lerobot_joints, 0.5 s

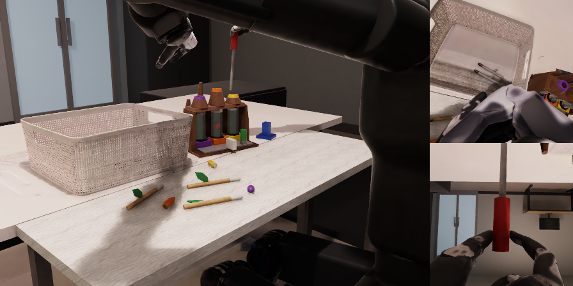R joints -102 -57 101 18 -56 -12 -25, 595 -151 322, 87 3 -50, -4 100 -1, 17, tips 6 97 169, 8 139 178, -12 101 122, -23 102 122, -37 101 124. L joints -100 61 -104 -15 45 12 7, 523 151 267, 61 -1 -80, 25 -95 20, 38, tips 29 104 164, 31 166 168, 30 111 106, 50 114 101, 65 118 97. Camera -250 746 357, 69 -67 -28, -70 -72 0
{"right_j1.pos": -102.5, "right_j2.pos": -57.3, "right_j3.pos": 100.8, "right_j4.pos": 18.1, "right_j5.pos": -56.2, "right_j6.pos": -11.5, "right_j7.pos": -25.1, "right_grip.pos": 18, "right_thumb_x.pos": 6.3, "right_thumb_y.pos": 97.0, "right_thumb_z.pos": 169.3, "right_index_x.pos": 8.4, "right_index_y.pos": 138.8, "right_index_z.pos": 178.3, "right_middle_x.pos": -12.3, "right_middle_y.pos": 101.4, "right_middle_z.pos": 122.1, "right_ring_x.pos": -23.1, "right_ring_y.pos": 101.9, "right_ring_z.pos": 121.5, "right_little_x.pos": -37.0, "right_little_y.pos": 101.4, "right_little_z.pos": 123.6, "left_j1.pos": -99.7, "left_j2.pos": 61.4, "left_j3.pos": -103.8, "left_j4.pos": -15.2, "left_j5.pos": 45.1, "left_j6.pos": 11.7, "left_j7.pos": 6.8, "left_grip.pos": 40, "left_thumb_x.pos": 29.1, "left_thumb_y.pos": 104.4, "left_thumb_z.pos": 163.6, "left_index_x.pos": 30.8, "left_index_y.pos": 165.5, "left_index_z.pos": 168.2, "left_middle_x.pos": 30.1, "left_middle_y.pos": 111.2, "left_middle_z.pos": 106.3, "left_ring_x.pos": 49.6, "left_ring_y.pos": 113.9, "left_ring_z.pos": 101.0, "left_little_x.pos": 65.3, "left_little_y.pos": 117.6, "left_little_z.pos": 96.8}

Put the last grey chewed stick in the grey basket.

{"right_j1.pos": -104.8, "right_j2.pos": -56.8, "right_j3.pos": 105.9, "right_j4.pos": 18.6, "right_j5.pos": -53.3, "right_j6.pos": -9.6, "right_j7.pos": -27.1, "right_grip.pos": 0, "right_thumb_x.pos": 6.2, "right_thumb_y.pos": 97.0, "right_thumb_z.pos": 169.3, "right_index_x.pos": 8.4, "right_index_y.pos": 138.2, "right_index_z.pos": 178.2, "right_middle_x.pos": -12.3, "right_middle_y.pos": 101.4, "right_middle_z.pos": 122.1, "right_ring_x.pos": -23.1, "right_ring_y.pos": 101.9, "right_ring_z.pos": 121.5, "right_little_x.pos": -37.0, "right_little_y.pos": 101.4, "right_little_z.pos": 123.6, "left_j1.pos": -100.0, "left_j2.pos": 65.7, "left_j3.pos": -103.2, "left_j4.pos": -21.8, "left_j5.pos": 61.5, "left_j6.pos": 11.1, "left_j7.pos": 8.3, "left_grip.pos": 47, "left_thumb_x.pos": 29.1, "left_thumb_y.pos": 104.9, "left_thumb_z.pos": 163.5, "left_index_x.pos": 30.8, "left_index_y.pos": 165.1, "left_index_z.pos": 168.2, "left_middle_x.pos": 30.1, "left_middle_y.pos": 111.2, "left_middle_z.pos": 106.3, "left_ring_x.pos": 49.6, "left_ring_y.pos": 113.9, "left_ring_z.pos": 101.0, "left_little_x.pos": 65.3, "left_little_y.pos": 117.6, "left_little_z.pos": 96.8}
